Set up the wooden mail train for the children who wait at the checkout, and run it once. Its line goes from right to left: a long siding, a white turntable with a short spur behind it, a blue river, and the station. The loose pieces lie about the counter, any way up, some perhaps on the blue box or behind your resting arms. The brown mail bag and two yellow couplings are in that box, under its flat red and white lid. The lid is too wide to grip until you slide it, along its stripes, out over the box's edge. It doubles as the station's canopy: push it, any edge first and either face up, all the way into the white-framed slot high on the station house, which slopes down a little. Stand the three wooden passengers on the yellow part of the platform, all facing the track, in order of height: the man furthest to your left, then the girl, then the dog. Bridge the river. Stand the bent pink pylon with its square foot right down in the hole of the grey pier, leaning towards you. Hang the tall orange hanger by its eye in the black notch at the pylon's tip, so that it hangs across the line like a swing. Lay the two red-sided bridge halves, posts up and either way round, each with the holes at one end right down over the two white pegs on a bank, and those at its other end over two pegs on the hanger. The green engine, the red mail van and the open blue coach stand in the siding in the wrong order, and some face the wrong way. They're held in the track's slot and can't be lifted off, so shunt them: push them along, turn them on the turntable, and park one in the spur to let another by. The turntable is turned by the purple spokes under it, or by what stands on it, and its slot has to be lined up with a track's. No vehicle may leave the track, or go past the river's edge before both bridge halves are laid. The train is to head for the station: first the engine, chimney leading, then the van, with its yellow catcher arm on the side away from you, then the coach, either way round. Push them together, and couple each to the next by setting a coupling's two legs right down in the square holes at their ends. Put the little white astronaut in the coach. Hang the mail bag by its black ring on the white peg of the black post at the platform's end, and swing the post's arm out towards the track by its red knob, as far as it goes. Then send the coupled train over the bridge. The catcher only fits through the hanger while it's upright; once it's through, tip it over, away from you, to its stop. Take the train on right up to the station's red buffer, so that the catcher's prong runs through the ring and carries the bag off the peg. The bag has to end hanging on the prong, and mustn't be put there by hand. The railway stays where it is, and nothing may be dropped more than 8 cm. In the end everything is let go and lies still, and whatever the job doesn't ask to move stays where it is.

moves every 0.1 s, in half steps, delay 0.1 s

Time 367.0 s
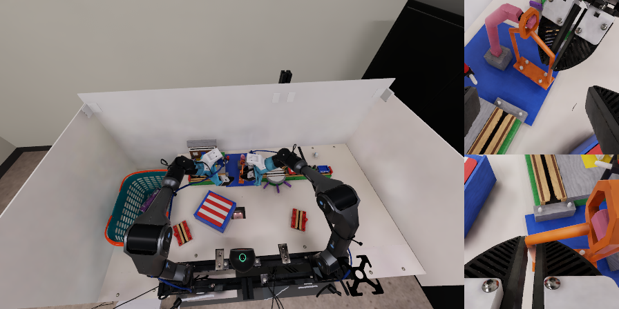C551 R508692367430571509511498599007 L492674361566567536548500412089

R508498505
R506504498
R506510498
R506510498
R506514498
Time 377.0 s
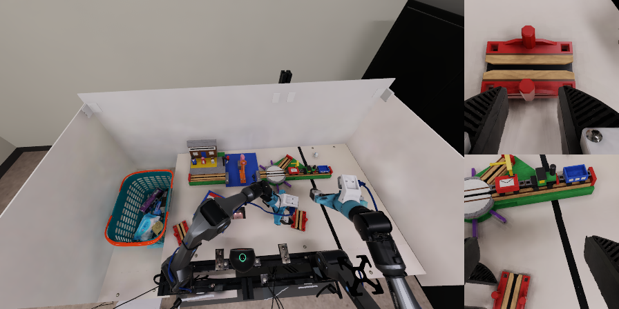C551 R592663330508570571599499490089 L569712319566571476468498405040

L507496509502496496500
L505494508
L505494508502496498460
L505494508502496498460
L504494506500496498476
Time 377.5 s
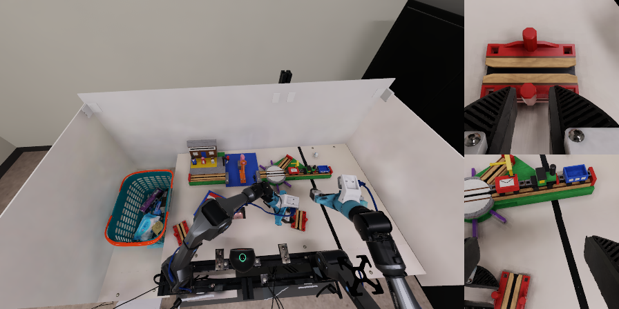C551 R592663330508570571599499490089 L570712320567571477468499405012

L502496504500498498490
L502496502500498500490
L500498502500498500490
L500480500
L500462500
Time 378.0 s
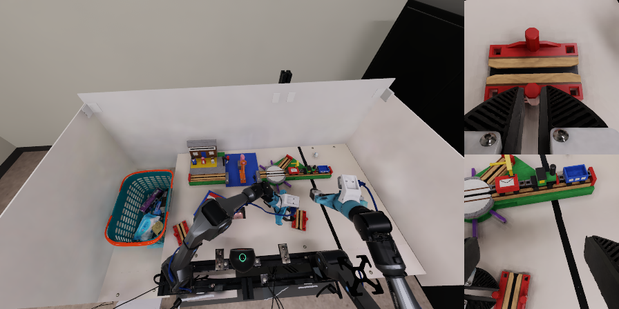C551 R592663330508570571599499490089 L570712320567571478470500405012

L500446498
L498436496
L496454494
L496474494
L496490494
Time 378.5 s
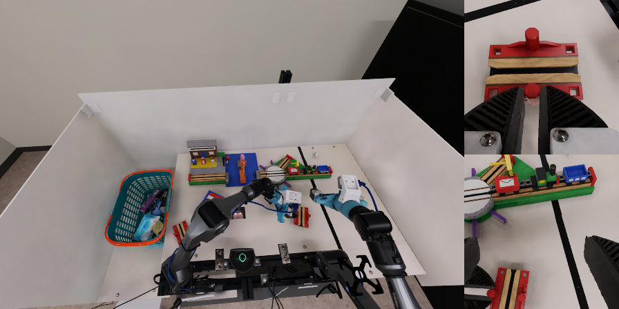C551 R592663330508570571599499490089 L570704321568570480471500404012

L496496494
L496496494
L496496494
L498494496
L500494498
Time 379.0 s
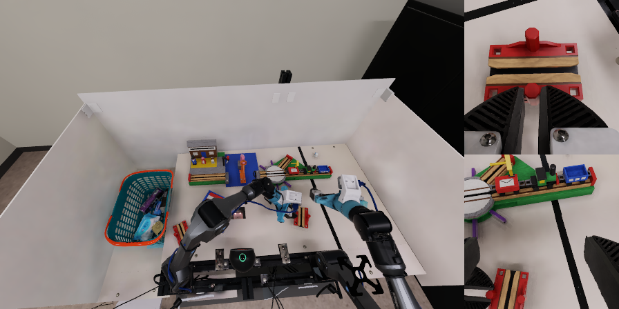C551 R592663330508570571599499490089 L570704321567571479470500405012

L500494498
hold
hold
hold
hold
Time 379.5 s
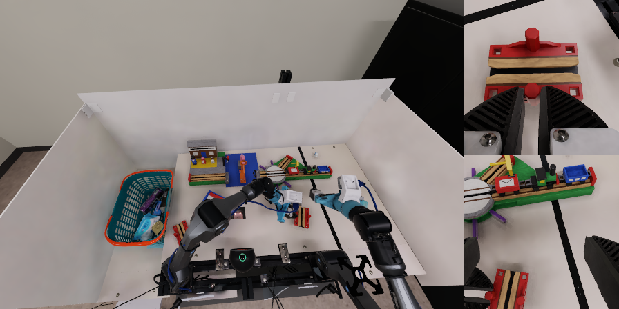C551 R592663330508570571599499490089 L570703320567571479470500405012

hold
L487494515500484500490
L474484530500468502490
L464476545500454502490
L461472559502446500490
L457474563502446502490
L455478565502446502490
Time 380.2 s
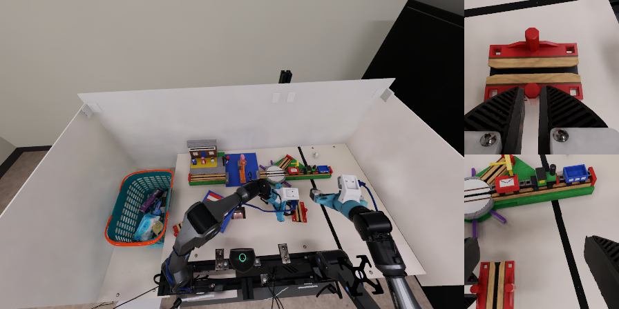C551 R592663330508570571599499490089 L565697324570571493491499400012

L455478565502446502490
L455478565502444502490
L453480564504444502490
L453480564504444502490
L455484559504446502490
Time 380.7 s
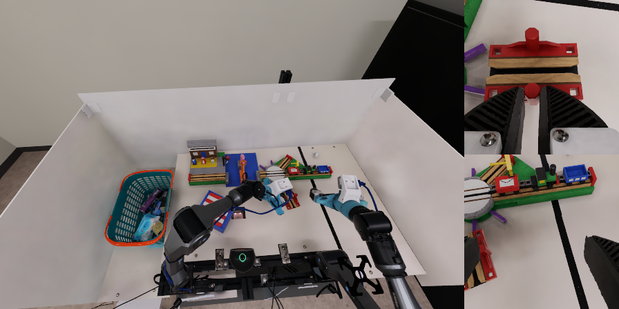C551 R592663330508570571599499490089 L556691336564574521531500405012

L457486557504448500490
L460492555504448500490
L459494557504448500490
L461498557506448498490
L461500557506450498490
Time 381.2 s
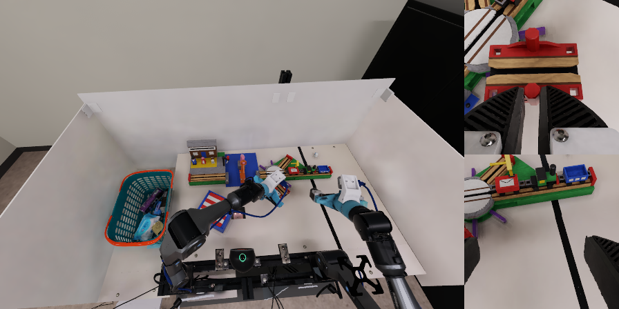C551 R592663330508570571599499490089 L547690347550575543563503423012

L462506553506450498490
L462514551504452500490
L462522551502452502490
L462526551502452502490
L462526551504452502490
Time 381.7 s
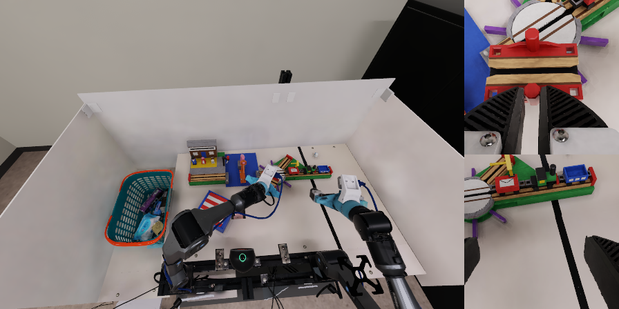C551 R592663330508570571599499490089 L538692357530575559587505450012

L462526551504452502490
L477518536504468502490
L477516532504472502490
L480516530504474502490
L479516532502472502490
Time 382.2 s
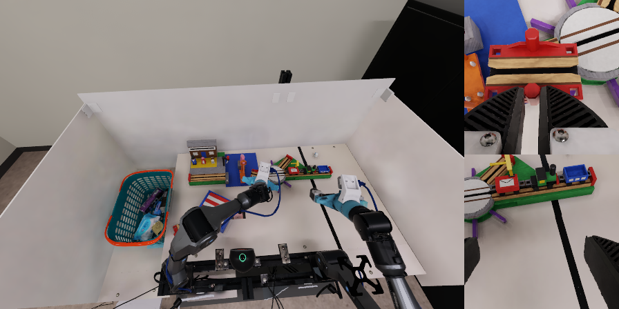C551 R592663330508570571599499490089 L532695363513574566596506473012

L486512523502480502490
L486512521502484502490
L486510521502486502490
L486510523504486502490
L484512523504486504490
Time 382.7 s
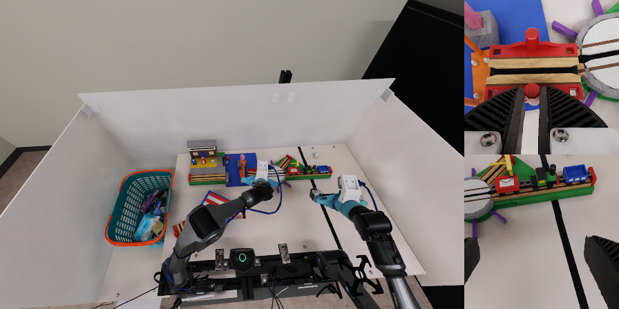C551 R592663330508570571599499490089 L529697367503574567599506488012

L482512523502486504490
L482512523502486504490
L484508521502488504490
L489508517502492502490
L491506515
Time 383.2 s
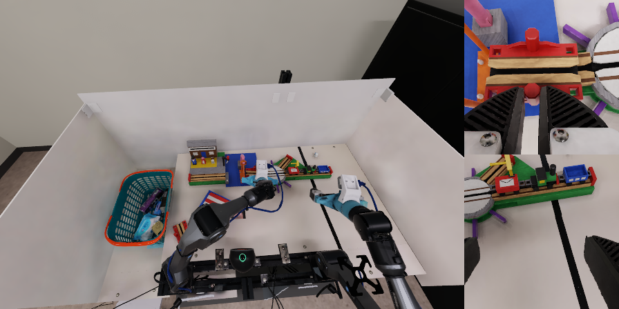C551 R592663330508570571599499490089 L528699368497574567600507496012

L493504513
L493504513
L495504512
L495504512
L495504510
